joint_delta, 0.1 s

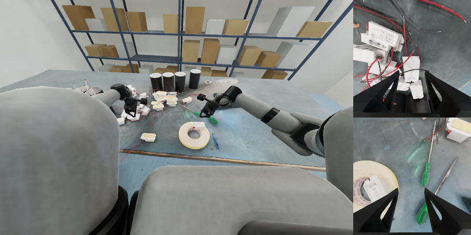R joints -34 42 -36 -107 17 59 -42, 556 -120 77, 24 41 -88, 85 -53 -1, 59. L joints -41 46 -35 -76 -26 20 -81, 573 362 59, -1 0 -100, -98 -20 1, 59. Torso joints 706. Base. Camera 64 61 547, 69 0 -72, 0 -100 1

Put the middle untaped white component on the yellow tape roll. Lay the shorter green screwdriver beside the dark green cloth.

R462424487574477582513501 L500500500500500500500502 B500500500
